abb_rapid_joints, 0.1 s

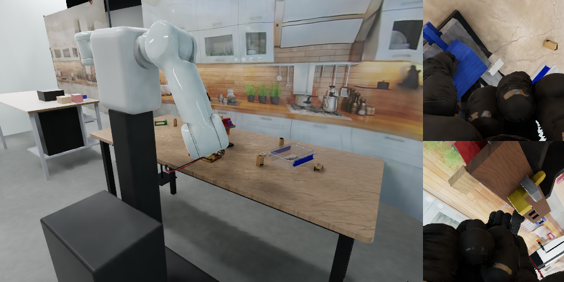R joints -105 -54 52 -104 -116 28 -24, 378 -51 161, 73 36 -59, -44 -42 -80, 69, tips -31 -111 196, -30 -195 196, 6 -121 123, 17 -127 123, 27 -118 106. L joints -7 -70 53 -52 73 -12 63, 534 88 172, 26 -11 -96, -32 -95 2, 28, tips -5 117 196, -12 159 200, 3 115 136, 20 117 137, 34 114 113. Camera -528 -766 485, 75 57 -34, 60 -80 0
T_ROB_R: MoveAbsJ [-105.2,-53.8,52.2,-103.9,-116.4,27.8,-23.7], vmax, fine, tool0;
T_ROB_R: g_MoveTo 68.5;
T_ROB_R: Set_thumb [-30.8,-110.6,196.0];
T_ROB_R: Set_index [-30.2,-195.1,195.6];
T_ROB_R: Set_middle [5.7,-121.1,123.5];
T_ROB_R: Set_ring [17.4,-126.6,123.3];
T_ROB_R: Set_little [27.3,-118.5,105.6];
T_ROB_L: MoveAbsJ [-6.6,-70.0,53.3,-52.4,72.9,-11.9,63.3], vmax, fine, tool0;
T_ROB_L: g_MoveTo 28.1;
T_ROB_L: Set_thumb [-5.1,117.4,196.0];
T_ROB_L: Set_index [-12.1,158.9,200.0];
T_ROB_L: Set_middle [3.2,114.8,136.1];
T_ROB_L: Set_ring [20.3,117.0,137.0];
T_ROB_L: Set_little [33.5,113.8,112.7];

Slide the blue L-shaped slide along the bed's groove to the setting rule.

T_ROB_R: g_MoveTo 69.9;
T_ROB_R: Set_thumb [-30.7,-110.6,196.0];
T_ROB_R: Set_index [-29.4,-194.2,195.7];
T_ROB_R: Set_middle [5.6,-121.1,123.4];
T_ROB_L: MoveAbsJ [-6.5,-70.1,53.2,-52.3,72.8,-11.8,63.4], vmax, fine, tool0;
T_ROB_L: g_MoveTo 0.0;
T_ROB_L: Set_thumb [-5.6,117.3,196.0];
T_ROB_L: Set_index [-12.3,159.3,200.1];
T_ROB_L: Set_middle [3.1,114.8,136.0];
T_ROB_L: Set_little [33.5,113.8,112.6];
